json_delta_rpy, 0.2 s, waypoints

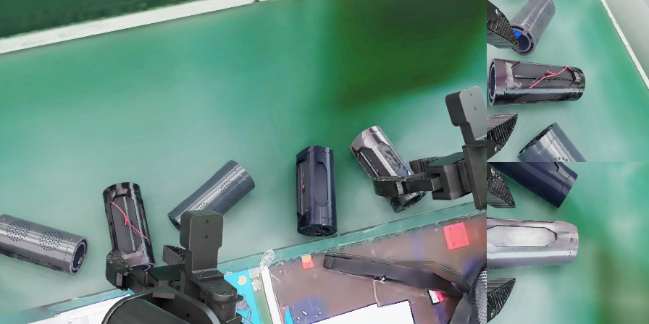R 479 -344 29, 46 39 -80, 21 -92 -33, 85. L 452 97 59, 68 36 -64, 0 -87 -49, 80. Camera 156 15 976, 40 -12 -91, -28 -96 0

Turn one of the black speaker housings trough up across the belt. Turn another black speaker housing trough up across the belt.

{"right": {"position": {"x": -3.4, "y": 6.0, "z": -0.5}, "rotation": {"roll": -2.6, "pitch": -0.1, "yaw": 0.1}, "grip": 0.96}, "left": {"position": {"x": -15.0, "y": 1.8, "z": 19.3}, "rotation": {"roll": -4.3, "pitch": -1.0, "yaw": 3.8}, "grip": 0.77}}
